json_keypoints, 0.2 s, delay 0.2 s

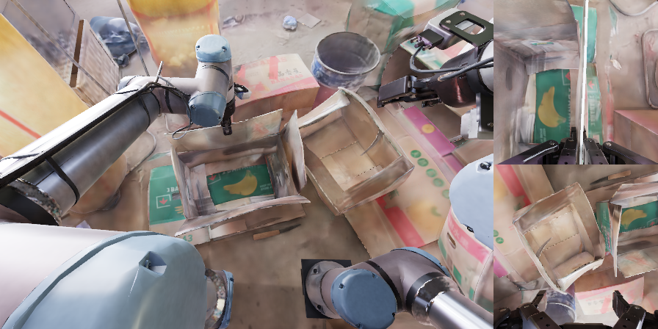R 374 -305 616, 48 2 -88, 0 100 2, 88. L 486 87 347, 0 0 -100, 98 21 0, 5. Camera 75 0 941, 43 2 -90, 2 -100 -2
{"right": {"points": [316.4, -307.5, 721.2, 373.6, -359.1, 614.6, 374.0, -251.5, 617.1]}, "left": {"points": [486.5, 87.1, 467.1, 498.7, 89.6, 347.1, 473.9, 84.4, 347.1]}}

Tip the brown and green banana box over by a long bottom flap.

{"left": {"points": [451.8, 85.5, 550.2, 461.9, 87.5, 430.2, 442.2, 83.3, 430.1]}}
